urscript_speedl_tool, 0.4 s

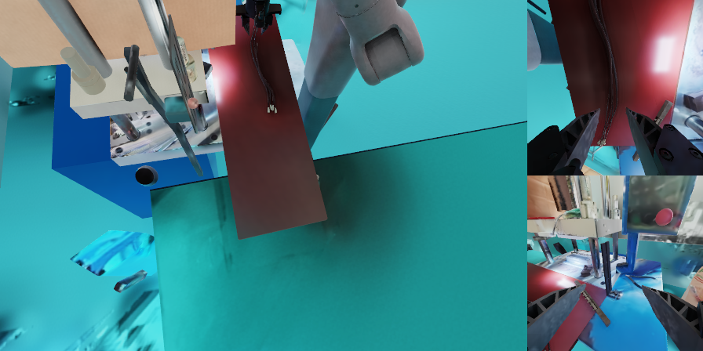R -72 648 986, -79 29 -54, -55 3 83, 82. L 16 715 739, -2 100 9, -99 0 -14, 39. Camera 863, 6 94 33, 100 -6 0

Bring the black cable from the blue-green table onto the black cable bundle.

speedl(in_tool([0.000, 0.000, 0.000, 0.00, 0.00, 0.00]), a=5) # right
rq_move(2) # right
speedl(in_tool([-0.155, 0.010, -0.056, -0.02, -0.32, 0.01]), a=5) # left
rq_move(38) # left
